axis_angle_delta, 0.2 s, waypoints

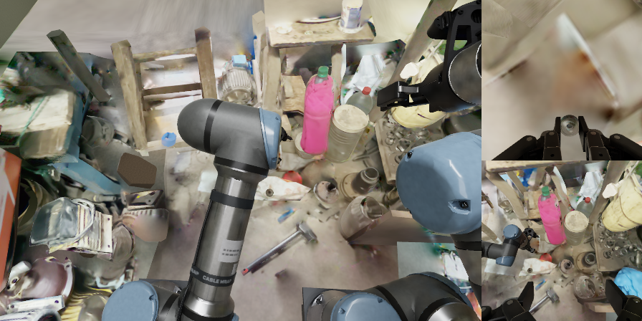R 372 -296 679, 46 -2 -89, -2 -100 1, 87. L 614 -61 14, 0 0 -100, -57 -82 0, 25. Camera 12 -8 1078, 50 5 -87, 5 -100 -3

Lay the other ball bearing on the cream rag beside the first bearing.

left position: 0.0 -0.1 0.2; rotation: -0.01 -0.03 1.00 0.4; gripper: 0.0
